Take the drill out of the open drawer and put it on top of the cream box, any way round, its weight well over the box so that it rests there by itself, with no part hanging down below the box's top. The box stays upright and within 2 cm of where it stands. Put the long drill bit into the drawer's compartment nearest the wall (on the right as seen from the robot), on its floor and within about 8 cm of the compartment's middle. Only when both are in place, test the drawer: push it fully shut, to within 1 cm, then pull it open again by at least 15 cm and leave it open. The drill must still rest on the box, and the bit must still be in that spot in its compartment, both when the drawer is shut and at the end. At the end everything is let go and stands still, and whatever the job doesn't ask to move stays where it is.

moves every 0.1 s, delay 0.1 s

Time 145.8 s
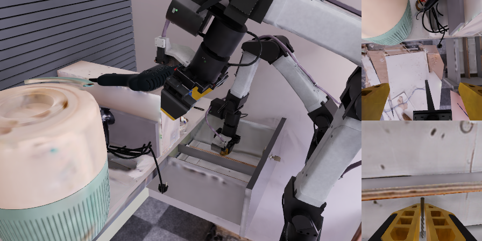C530 R544690501483598490415491552004 L502572385460589523552501585094

R501509500
R503512499
R504515498
R505518497
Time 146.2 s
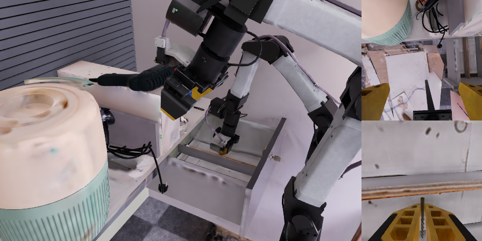C530 R542690502481598492415488552004 L502572385460589523552501585094

R507518495497500497497
R509520493497500496497
R509521493497500497497
R509523494497500497497
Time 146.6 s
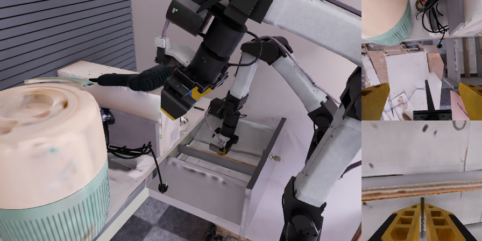C530 R542691503480598492415487552004 L502572385460589523552501585094

R509523493497500496497
R509523493497500496497
R508523493497500497497
R509520493497500497497
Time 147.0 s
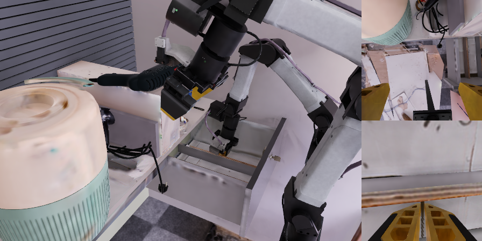C530 R542693503480598492416487552004 L502572385460589523552501585094

R509518492497500496517
R500500500500500500517
R500500500500500500511
hold
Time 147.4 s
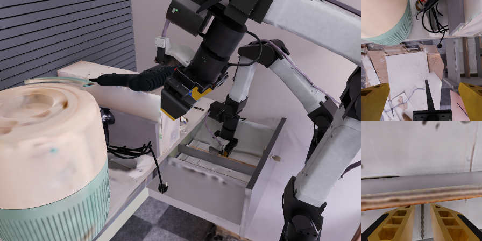C530 R542694504480598493416486552020 L502572385460589523552501585094

hold
R500489500500502500500
R500477500500503500500
R500457499500507499500
R504446495498511498500
